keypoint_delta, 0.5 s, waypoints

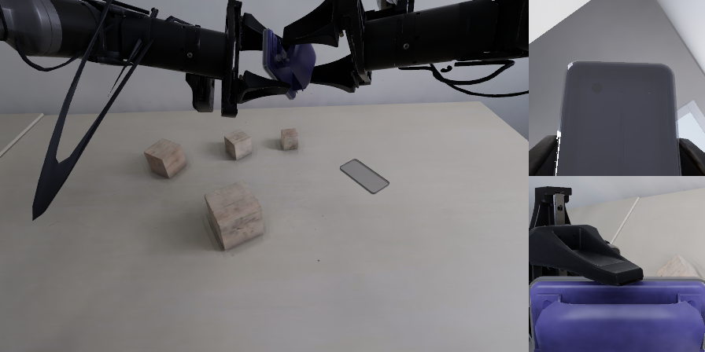R 55 140 377, -90 26 36, 42 75 51, 91. L 18 156 379, 96 26 14, 3 -58 81, 58. Camera 439, -1 70 71, 100 2 0

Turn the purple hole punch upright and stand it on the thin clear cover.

R496499505515523515485472482 L500501500499508489500492510
